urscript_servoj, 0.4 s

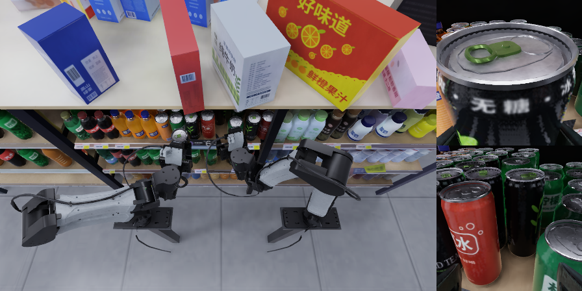R joints 63 102 32 58 42 10, 289 2 119, 93 33 -16, 33 -94 -3, 69. L joints -67 42 9 19 -58 -11, 217 161 168, 98 -15 -13, -15 -99 -1, 57. Camera -162 27 869, 47 1 -88, 0 -100 0
servoj([1.0959, 1.7887, 0.5644, 1.0089, 0.7404, 0.1808]) # right
rq_move(76) # right
servoj([-1.1692, 0.7356, 0.1602, 0.3333, -1.0128, -0.1931]) # left
rq_move(106) # left

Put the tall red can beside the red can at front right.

servoj([1.0230, 1.8569, 0.6163, 1.0209, 0.4553, 0.0852]) # right
rq_move(78) # right
rq_move(144) # left
